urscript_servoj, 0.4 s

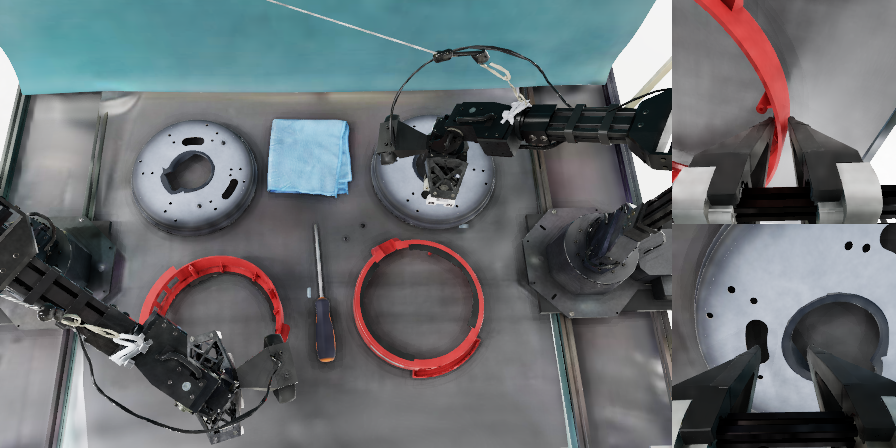R joints -30 0 38 0 52 -22, 150 -216 52, 0 0 -100, 99 -15 0, 34. L joints -35 14 16 3 64 -51, -204 156 55, 7 3 -100, -96 -26 -8, 8. Camera -263 -14 958, 34 -2 -94, -2 -100 1
servoj([-0.5315, 0.0055, 0.6598, 0.0086, 0.9041, -0.3869]) # right
rq_move(129) # right
servoj([-0.6031, 0.2435, 0.2815, 0.0583, 1.1140, -0.8925]) # left
rq_move(225) # left

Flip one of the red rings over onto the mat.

servoj([-0.5315, 0.0057, 0.6589, 0.0097, 0.9047, -0.3877]) # right
rq_move(132) # right
servoj([-0.6048, 0.2915, 0.2585, 0.0687, 1.1419, -0.9530]) # left
rq_move(255) # left
